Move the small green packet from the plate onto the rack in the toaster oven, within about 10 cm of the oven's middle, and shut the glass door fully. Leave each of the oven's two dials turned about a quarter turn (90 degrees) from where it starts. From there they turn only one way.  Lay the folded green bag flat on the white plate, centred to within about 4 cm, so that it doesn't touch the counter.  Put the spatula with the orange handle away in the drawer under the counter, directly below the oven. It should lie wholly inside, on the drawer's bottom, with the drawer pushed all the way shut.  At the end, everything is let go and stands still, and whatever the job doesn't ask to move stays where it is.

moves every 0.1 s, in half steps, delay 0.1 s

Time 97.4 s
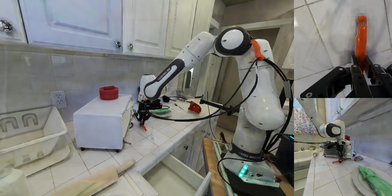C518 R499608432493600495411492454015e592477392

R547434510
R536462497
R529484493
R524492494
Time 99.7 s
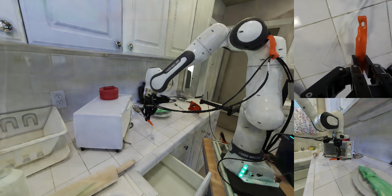C518 R509598429495600495413493452015e603470387

R567464433505502489490
R574464424506502487490
R564468438505502489490
R561470433504500491490
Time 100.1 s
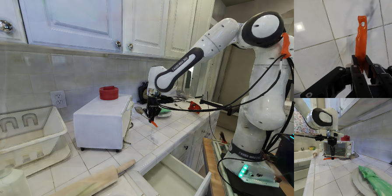C518 R515595419498600494413495451015e609467382

R560474431504500491490
R562476421504498491490
R553478433504500493490
R549478430503500495490
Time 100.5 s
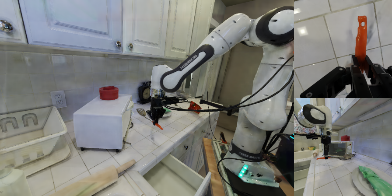C518 R521593409501600494414497448015e616465377

R549478424503500495490
R550478414502498494490
R542480428
R542480426501500496490
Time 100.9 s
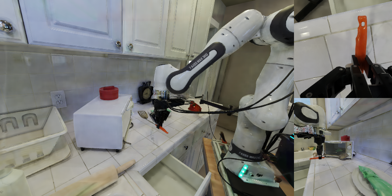C518 R526592398503600494416499445015e622464373

R545480423501500496490
R550480414501498496490
R541482430
R544480429502500499490
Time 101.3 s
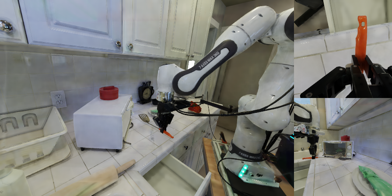C518 R530591386504600492418499443015e627464369

R544480427502500499490
R547480417501498496490
R541482432
R541482430503500497490
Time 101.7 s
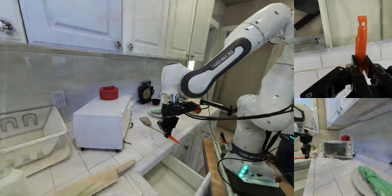C518 R534590374505600491420499440015e633464366

R544482429503500497490
R546482419501500496490
R540482436
R542484435503500497490
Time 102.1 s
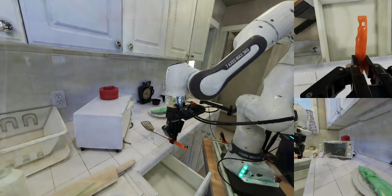C518 R538589363506599490422499437015e638464365

R545486431501500496490
R550488422500498494490
R543490439
R547494440500500494490
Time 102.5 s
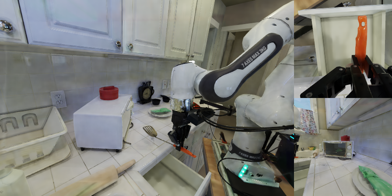C518 R543588352508599488425498434015e643465364

R552498437498502493490
R558500428496502491490
R550498443498502491490
R554502444497502489490
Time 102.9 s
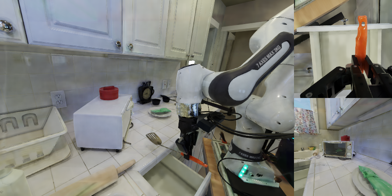C518 R549589341512598485426498432015e645465364

R557506443493502488490
R565510434491502485490
R554508450495502488490
R555514448493500488490
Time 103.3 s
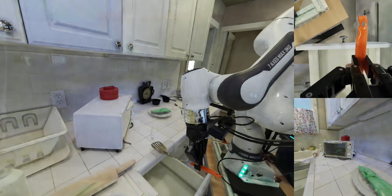C518 R556591331517596479427498432015e646465365

R556518444491500485490
R562526436488498482490
R549522449491498485490
R533544467490498483490
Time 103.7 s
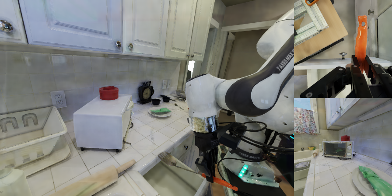C518 R564594323523594474427498432015e645465365

R517566484488498482490
R506588491484498481490
R501576496490500485490
R481570518493500488490
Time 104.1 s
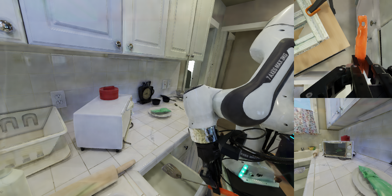C518 R568602319530590468428499430015e636464365

R458562532494500492490
R441556542493502494490
R450540534495502495490
R443534543499500496490
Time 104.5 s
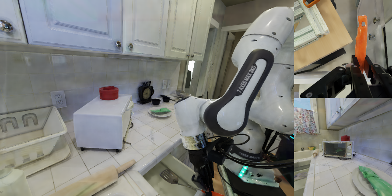C518 R565611324532588465427499431015e621464365

R439530550
R430530562506496502490
R441524553
R440526556
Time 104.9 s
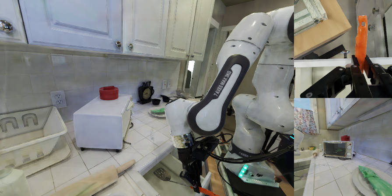C518 R557616330532588464427499432015e611466367

R437528560
R430530568504498499490
R442526557
R441530559506498502490
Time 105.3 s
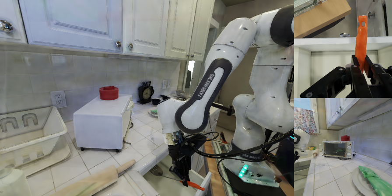C518 R549619339531588465427499432015e604468369

R439532560506496502490
R433534565508496502490
R444528554506496502490
R458552541513498507490
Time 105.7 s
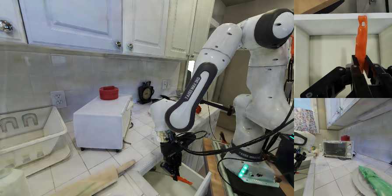C518 R541623347529590467427499432015e597471371

R473574526523496516490
R486576515525496517490
R500584500528498520490
R508586494531500523490
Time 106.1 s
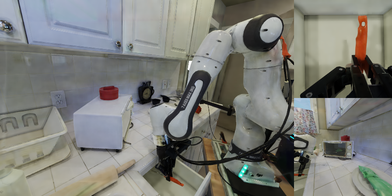C518 R536632351522594475428498431015e590475371

R511574490527500522490
R513568491526500519490
R508558494523502516490
R503550497519502515490
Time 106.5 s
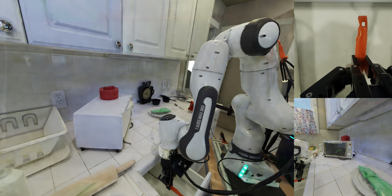C518 R538644350511599488429499430015e583479366

R501544496515502512490
R501534496512502509490
R501528496509502506490
R499522496507502506490
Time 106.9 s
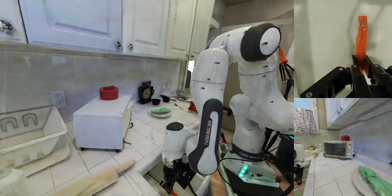C518 R538650350504600496429500430015e578484360

R499520496505504505490
R499520496505504503490
R499522496505502503490
R500520494
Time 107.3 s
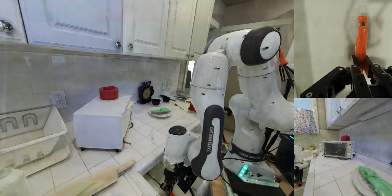C518 R538653351501600499429500430015e576486358

R500516492
R500512492
R500510492
R500508492
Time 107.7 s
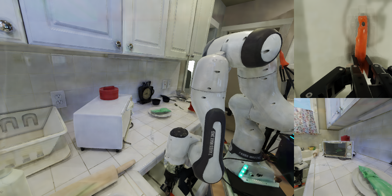C518 R538654351500600500429500430015e575488356

R500508494
R500506494
R501504496
hold
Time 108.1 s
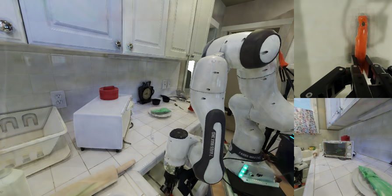C518 R538655350500600500428500430015e575488356

hold
hold
hold
R500498500500500500517
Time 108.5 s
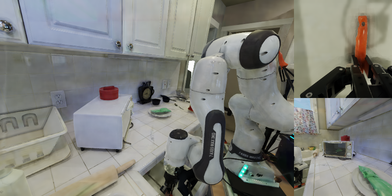C518 R538656350501600500428500431015e574489356

R500498500500500500517
R500498500500500500517
R500498500500500500510
hold
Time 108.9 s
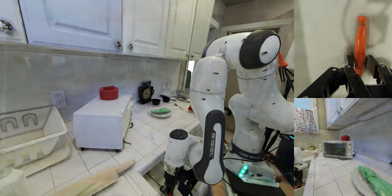C518 R538656350501600500428500430031e575489355

hold
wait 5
R499452498502500501500
R496406493504500499500
R497362487506500500500
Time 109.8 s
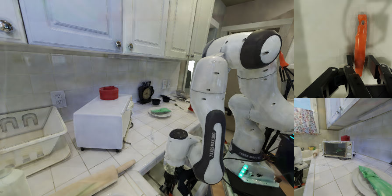C518 R537654350500600501428501431032e577487355

R501330480504500499500
R521322468504500499500
R537326462504502499500
R559370449506504502478
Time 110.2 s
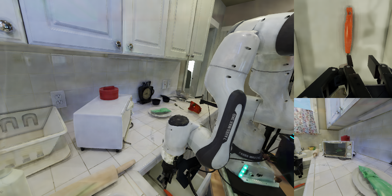C518 R533634348500600507429505430032e595475353

R574410439505504503478
R582444431507502506480
R562470452505502503490
R559482449505502503500
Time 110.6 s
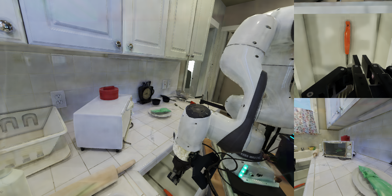C518 R541620339497599512428507431011e610467363

R556488444507502504500
R563490434511502507500
R551490447507500506500
R554496446509500506500
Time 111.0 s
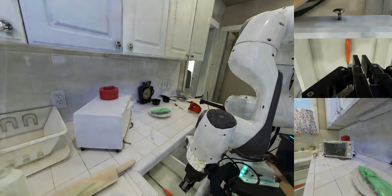C518 R549619331495598517426508433010e613466364

R554502446509500506500
R560506437511500507500
R548506451509500504500
R531534469507500504500
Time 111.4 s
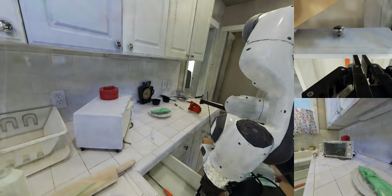C518 R557619322491597521426508433010e615466361

R514562485506500502500
R507588489
R501576488
R495586488
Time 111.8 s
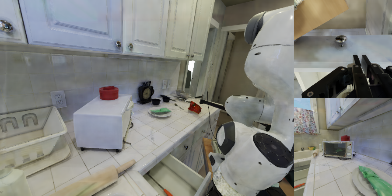C518 R561625320490597524425508434010e612468354

R490592489
R488602491
R489584493
R481564503e460544434
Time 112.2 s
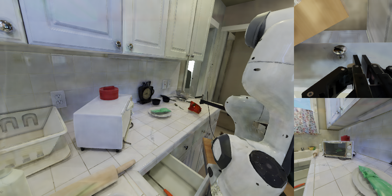C518 R561636320490597524425509434010e605473344

R472544511
R465524516
R466514518
R460510527501492502500
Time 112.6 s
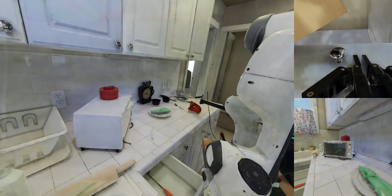C518 R558642322491596525424509436010e601477337

R451508537503492503500
R434508555507492506500
R423508566509494506500
R420508570508494508500
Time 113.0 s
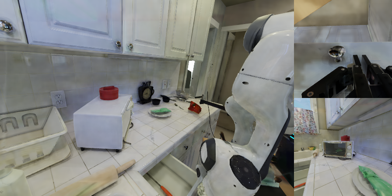C518 R553643327488596527425509435010e600478337

R417508571508494508500
R417508571509494506500
R417508573509496506500
R434508553505496503500
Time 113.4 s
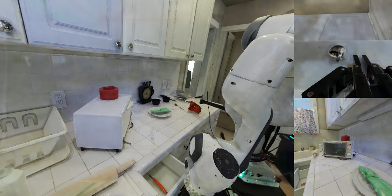C518 R543643338484594531424509435010e597480336

R434508555505494503500
R430508560505492503500
R422508568507492506500
R433508557505492503500
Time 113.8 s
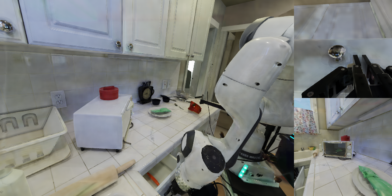C518 R535643346482592534424509436010e594483334

R431508558505492503500
R434508555505492503500
R439508552504492501500
R445508545504492501500
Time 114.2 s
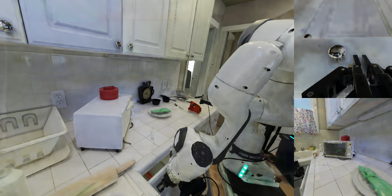C518 R528643353479591537424508436010e591485332

R451508539502492501500
R456508534501492498500
R461508529499492498500
R468508520499492498500
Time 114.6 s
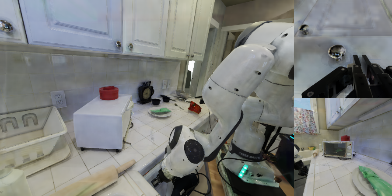C518 R523643359478590538423508436010e589487332

R471508517499492498500
R473508516499492498500
R473508518499492498500
R470508519499492498500
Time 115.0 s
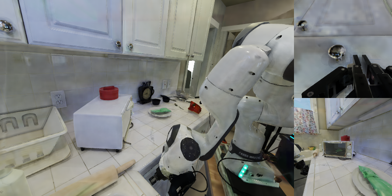C518 R521643361478589539423508436010e587488333

R470508519499492498500
R473508516499492498500
R479508511497492497500
R481508508497492497500
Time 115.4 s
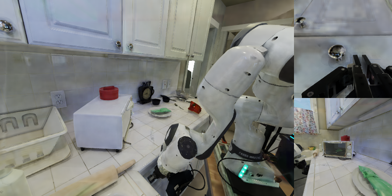C518 R519643362478589539423508436010e586488333

R484508506497492497500
R486508505499492498500
R489506501
R489506501
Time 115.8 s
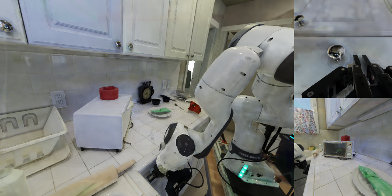C518 R518643363477590537425508434010e585489334

R491506502
R491504504
R493502504
R495500505
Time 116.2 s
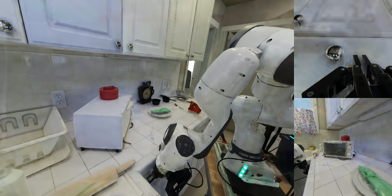C518 R517644363477590537426508433010e585489334

R495500505
R495500505
R495500505
R495498505
R494498507
R494498507
R494498507
R494498507
R514488485
R534476466
R545470454
R563440440500502500540
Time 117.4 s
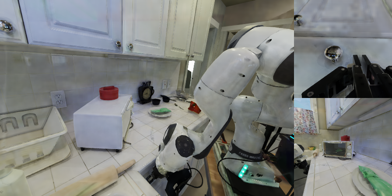C518 R517644362477590536427508432010e585489334

R581414435500504500540
R592388440499506498540
R600372444497508497540
R591400460493508496540
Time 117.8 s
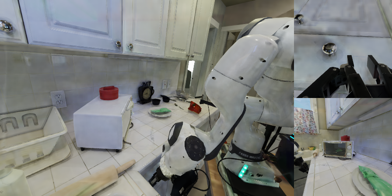C518 R519634354475588539428510432035e593482337

R584436472491506494540
R574472486492504492540
R566492493496502493532
R558500492498500493523
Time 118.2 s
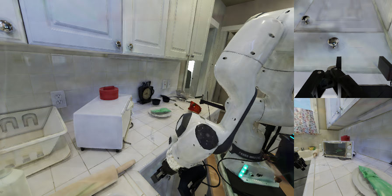C518 R523624351475589538425507434069e602473348

R554502491498500493515
R544498491497500495506
R531496494
R516494496
